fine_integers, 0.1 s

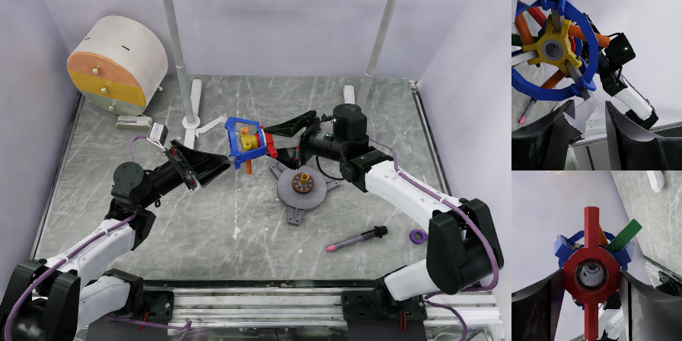R 331 -27 235, 49 81 -33, -43 -11 -90, 56. L 253 90 265, 57 -81 13, -22 0 98, 35. Camera -175 42 954, 51 -4 -86, -1 -100 4
33132,-2660,23502,-17388,7952,-1544,5605,25322,8971,26452,14361,3223,6510,3463

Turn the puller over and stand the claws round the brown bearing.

33304,-2669,24617,-17047,7768,-1787,1574,25542,8872,24476,14924,3835,5953,3544
